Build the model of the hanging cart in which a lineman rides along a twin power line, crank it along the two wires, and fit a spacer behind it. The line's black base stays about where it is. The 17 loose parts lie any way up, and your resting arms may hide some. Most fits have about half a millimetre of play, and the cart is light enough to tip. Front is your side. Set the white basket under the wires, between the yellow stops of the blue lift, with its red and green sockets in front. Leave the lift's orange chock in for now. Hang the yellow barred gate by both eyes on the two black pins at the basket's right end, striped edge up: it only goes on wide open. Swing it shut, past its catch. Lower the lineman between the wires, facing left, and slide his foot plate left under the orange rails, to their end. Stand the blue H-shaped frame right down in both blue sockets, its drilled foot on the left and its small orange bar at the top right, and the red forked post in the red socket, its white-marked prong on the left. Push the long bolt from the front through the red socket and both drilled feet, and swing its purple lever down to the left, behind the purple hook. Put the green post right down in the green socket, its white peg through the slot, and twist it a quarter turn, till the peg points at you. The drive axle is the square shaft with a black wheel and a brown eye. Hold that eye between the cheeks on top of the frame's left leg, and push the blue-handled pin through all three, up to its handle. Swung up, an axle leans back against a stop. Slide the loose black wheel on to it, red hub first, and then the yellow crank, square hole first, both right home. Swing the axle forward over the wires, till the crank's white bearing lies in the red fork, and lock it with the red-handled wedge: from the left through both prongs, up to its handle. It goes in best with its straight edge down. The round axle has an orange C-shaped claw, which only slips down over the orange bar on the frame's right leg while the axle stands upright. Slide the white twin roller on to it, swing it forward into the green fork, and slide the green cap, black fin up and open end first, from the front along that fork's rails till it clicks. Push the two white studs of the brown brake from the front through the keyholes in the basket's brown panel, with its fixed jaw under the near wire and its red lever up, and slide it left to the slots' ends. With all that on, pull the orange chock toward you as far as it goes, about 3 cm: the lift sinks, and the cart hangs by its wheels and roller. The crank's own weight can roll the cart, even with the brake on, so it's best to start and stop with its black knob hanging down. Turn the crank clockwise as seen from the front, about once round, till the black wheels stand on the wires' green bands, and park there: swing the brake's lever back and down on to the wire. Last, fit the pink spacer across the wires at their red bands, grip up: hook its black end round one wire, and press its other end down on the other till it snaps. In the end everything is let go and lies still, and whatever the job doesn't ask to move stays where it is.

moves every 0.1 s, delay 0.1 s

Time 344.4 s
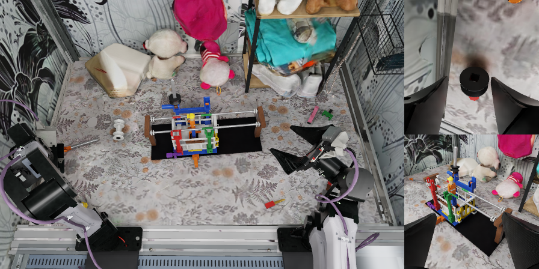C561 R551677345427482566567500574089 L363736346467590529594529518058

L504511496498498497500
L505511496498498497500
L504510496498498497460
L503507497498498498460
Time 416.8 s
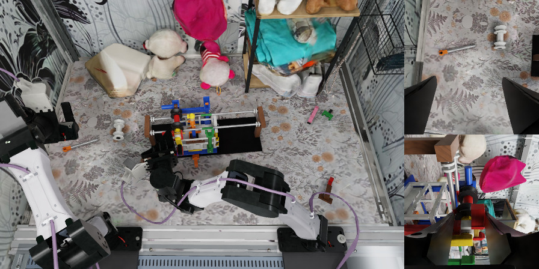C561 R469704363475502597500400502041 L395681359493564576600500510089

R493491490502497502500 L494513504493516512500
R495491485502497503500 L488531510485529517496
R499491481502498503500 L485544514479540521500
R501492476502497503500 L481552517473546523488
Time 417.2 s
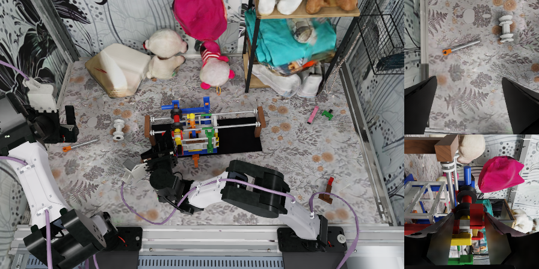C561 R469704362475501597499400501041 L393688360497571570600509495087

R504493473501497503500 L479554517471549525490
R505490472501497503500 L476552515471549526487
R506484472501497505500 L473551513470549528493
R506468475500497508500 L472551513470549526495
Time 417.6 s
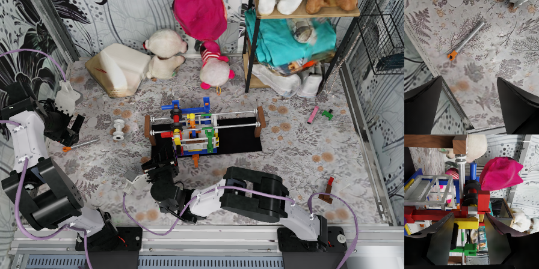C561 R470707355473502596495400501041 L388707367509589544584517448073

R506456478499496511500 L473551513469548525500
R508444491498494517500 L479545512473543520500
R510440502496492522500 L484539509476537516500
R513445513495489524500 L491525505483526510500
